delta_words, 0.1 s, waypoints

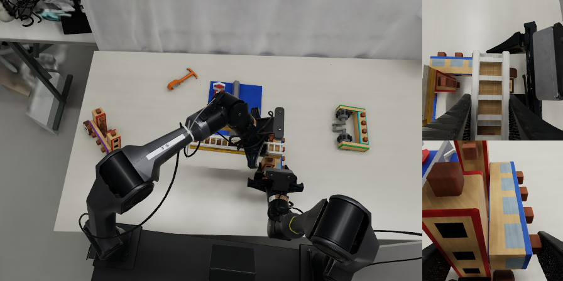R 210 875 282, 7 48 87, 100 1 -9, 74. L 159 738 298, 50 87 -5, -11 0 -99, 31. Camera 950, 2 92 39, 100 -2 0

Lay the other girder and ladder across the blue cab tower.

R left 1 up 1 tipaway 0 close 40 L left 3 down 4 near 1 tipright 1 close 31
